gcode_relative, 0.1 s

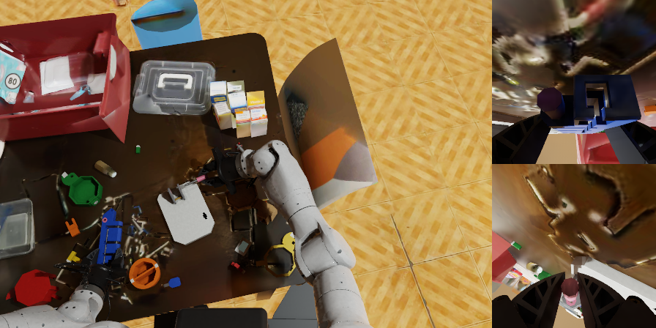R 491 115 54, 0 79 -61, -78 -38 -49, 14. L 270 381 30, 78 2 -63, -3 100 -1, 58. Camera 69 -40 1194, 38 2 -92, 1 -100 -1

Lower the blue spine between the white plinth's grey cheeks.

T1 G91 G1 X0.0 Y0.0 Z0.0 A0.0 B0.0 C0.0 S0.0
T2 G91 G1 X-0.4 Y0.0 Z6.2 A0.0 B0.0 C0.0 S17.2
